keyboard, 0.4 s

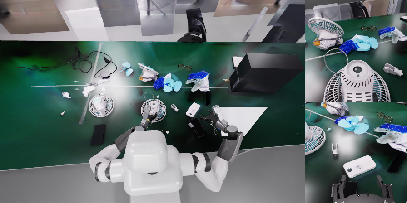R 383 1105 481, -39 57 73, 88 -1 48, 70. L -21 1163 521, 29 52 81, 94 0 -33, 70. Camera 1266, -1 88 47, 100 1 0

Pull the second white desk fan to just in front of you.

L> a7 r46 s21
